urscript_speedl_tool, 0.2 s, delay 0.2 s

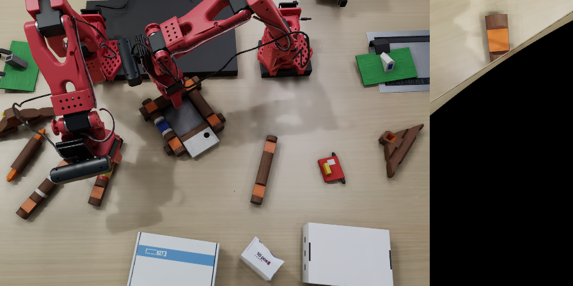R -194 626 212, -1 100 1, -95 -1 32, 20. L -88 617 332, 0 100 -1, -55 1 84, 29. Camera 641, -1 93 36, 100 1 0

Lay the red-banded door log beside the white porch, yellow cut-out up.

speedl(in_tool([0.000, -0.002, 0.000, 0.00, 0.00, 0.00]), a=5) # right
rq_move(235) # right
speedl(in_tool([0.001, 0.001, 0.001, 0.00, 0.00, 0.00]), a=5) # left
rq_move(191) # left
